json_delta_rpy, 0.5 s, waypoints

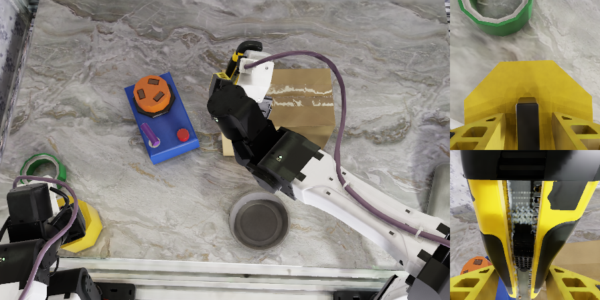R 380 10 265, 89 19 -41, 6 -95 -30, 35. L 151 352 90, 42 20 -89, 42 -91 0, 33. Camera -3 -5 935, 35 3 -94, 4 -100 -2

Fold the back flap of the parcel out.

{"right": {"position": {"x": 11.6, "y": -4.7, "z": -2.4}, "rotation": {"roll": 3.1, "pitch": -5.5, "yaw": -1.8}, "grip": 0.00}, "left": {"position": {"x": 12.1, "y": -2.4, "z": 53.1}, "rotation": {"roll": 0.4, "pitch": -4.6, "yaw": -3.8}, "grip": 0.37}}
